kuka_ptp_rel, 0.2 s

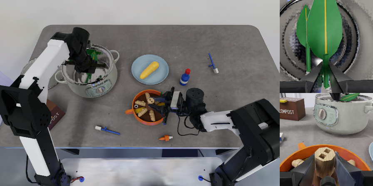R joints 22 100 28 54 -49 -15, 299 -48 95, 30 92 -23, 95 -31 -1, 27. L joints -11 117 107 -65 -1 -3, 446 222 118, 23 -4 -97, -14 -99 0, 8. Camera -3 3 739, 47 0 -88, -2 -100 0

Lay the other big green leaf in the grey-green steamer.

R: GRIP(0.0)
L: PTP_REL {A1 -0.04, A2 0.12, A3 -1.89, A4 2.02, A5 -0.09, A6 -0.13}
L: GRIP(0.0)
